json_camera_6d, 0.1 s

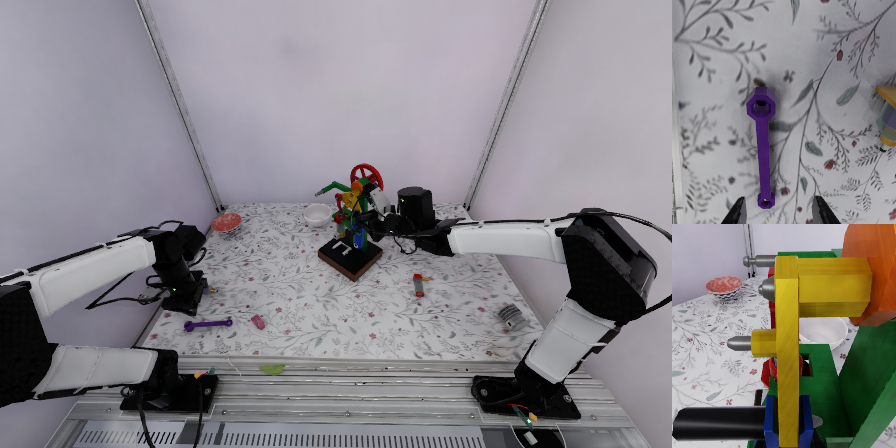R 72 -16 706, -69 -16 71, 68 -47 56, 18. L -382 222 651, -8 74 66, -12 -67 73, 36. Camera 666, -2 -77 -64
{"right": {"position": [0.072, -0.016, 0.706], "rotation": [-0.248, -0.866, -0.434, 0.682, -0.475, 0.556], "gripper": 0.018}, "left": {"position": [-0.382, 0.222, 0.651], "rotation": [-0.990, 0.016, -0.142, -0.116, -0.670, 0.733], "gripper": 0.036}}

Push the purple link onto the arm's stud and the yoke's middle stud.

{"right": {"position": [0.072, -0.016, 0.706], "rotation": [-0.248, -0.866, -0.434, 0.682, -0.475, 0.556], "gripper": 0.015}, "left": {"position": [-0.385, 0.231, 0.642], "rotation": [-0.989, 0.013, -0.149, -0.124, -0.628, 0.768], "gripper": 0.035}}
